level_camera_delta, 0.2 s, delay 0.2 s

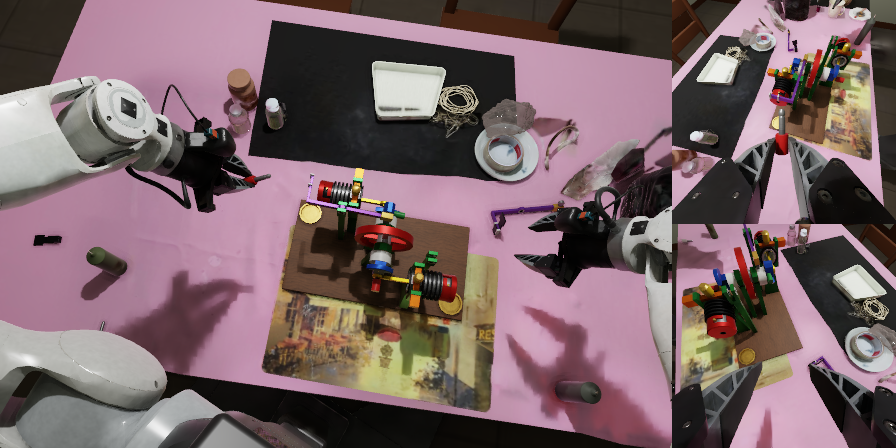R 338 754 223, -48 84 27, 48 -1 88, 56. L -152 694 316, 54 84 8, 12 2 -99, 14. Camera 960, 0 95 33, 100 0 0

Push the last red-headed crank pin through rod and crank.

R500500500500500500499 L508485544517523510486
